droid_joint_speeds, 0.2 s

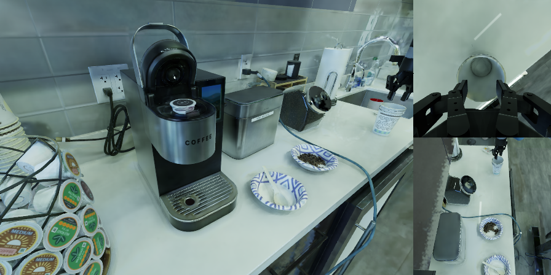R joints -230 -50 57 -97 -90 -8, 592 -496 175, 0 0 -100, -67 -74 0, 42. Camera 332 640 435, 73 -47 -49, -54 -84 1

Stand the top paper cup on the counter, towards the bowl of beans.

[0.00, 0.01, 0.05, -0.06, 0.00, 0.00, 0.50]
